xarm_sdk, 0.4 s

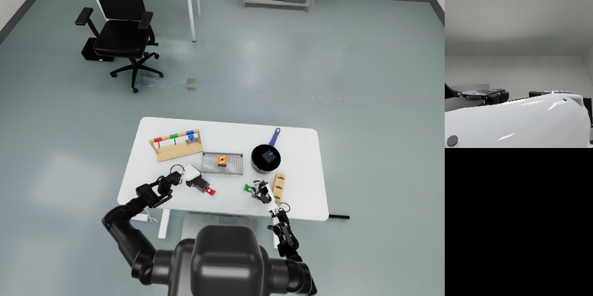R 360 -140 147, 23 68 70, 97 -20 -13, 24, tips -54 115 196, -56 176 187, -63 128 153, -84 130 144, -104 131 134. L 404 159 -12, -24 -43 -87, 87 -50 1, 48, tips 39 118 193, 42 189 193, 56 130 159, 76 134 150, 96 137 141. Camera 67 10 1147, 43 2 -90, 7 -100 2
right.set_servo_cartesian([360.1, -140.5, 146.8, -10.5, -44.7, -94.3])
right.set_gripper_position(209)
right.move_thumb(-53.8, 114.9, 196.3)
right.move_index(-55.6, 176.0, 187.2)
right.move_middle(-63.5, 128.2, 152.5)
right.move_ring(-83.9, 130.4, 144.1)
right.move_little(-103.5, 130.9, 133.8)
left.set_servo_cartesian([404.3, 159.2, -11.8, 179.6, 29.8, 60.0])
left.set_gripper_position(443)
left.move_thumb(38.7, 117.6, 193.4)
left.move_index(42.0, 189.3, 192.5)
left.move_middle(55.6, 130.4, 158.9)
left.move_ring(75.7, 134.4, 150.0)
left.move_little(95.5, 137.3, 140.7)

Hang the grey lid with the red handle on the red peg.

right.set_servo_cartesian([355.0, -73.5, 144.0, -4.1, -50.8, -88.9])
right.set_gripper_position(257)
right.move_thumb(-53.8, 115.0, 196.3)
right.move_index(-55.7, 175.3, 187.3)
left.set_servo_cartesian([402.2, 158.3, -13.7, 180.1, 29.9, 60.1])
left.set_gripper_position(0)
left.move_thumb(38.7, 117.5, 193.4)
left.move_index(42.1, 189.1, 192.6)
